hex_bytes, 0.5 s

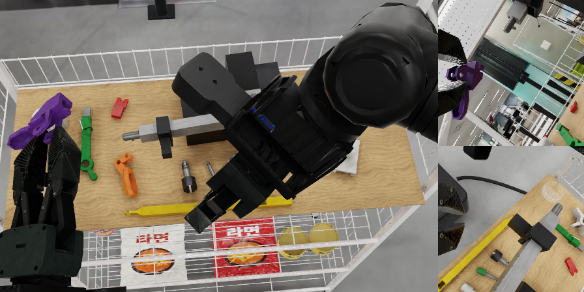R -24 640 209, -42 91 -3, 58 30 75, 11. L -206 556 276, -4 -10 99, -86 51 2, 22. Camera 774, 0 90 43, 100 0 0

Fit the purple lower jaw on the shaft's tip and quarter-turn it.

800800800800800800E3093073F6E19DB644BF9FFF
